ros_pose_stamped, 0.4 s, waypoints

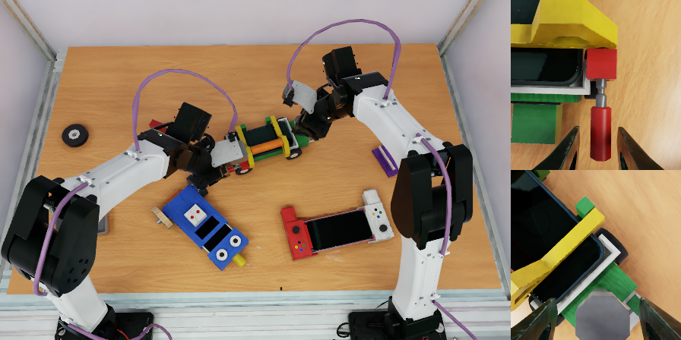R 463 -122 90, 22 45 -87, 90 -44 0, 55. L 350 64 60, 17 -47 -87, -95 -32 -1, 26. Camera 0 -3 863, 40 -1 -92, -1 -100 1
right_pose: {position: {x: 0.4634, y: -0.1216, z: 0.0901}, orientation: {x: -0.819, y: -0.513, z: -0.219, w: 0.138}}
right_gripper: {position: 0.0552}
left_pose: {position: {x: 0.3499, y: 0.0644, z: 0.0597}, orientation: {x: 0.784, y: -0.564, z: 0.213, w: 0.145}}
left_gripper: {position: 0.0257}

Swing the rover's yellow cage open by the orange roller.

right_pose: {position: {x: 0.4555, y: -0.1430, z: 0.1269}, orientation: {x: -0.838, y: -0.491, z: -0.198, w: 0.128}}
right_gripper: {position: 0.0558}
left_pose: {position: {x: 0.3236, y: 0.0278, z: 0.1152}, orientation: {x: 0.783, y: -0.574, z: 0.234, w: 0.060}}
left_gripper: {position: 0.0370}
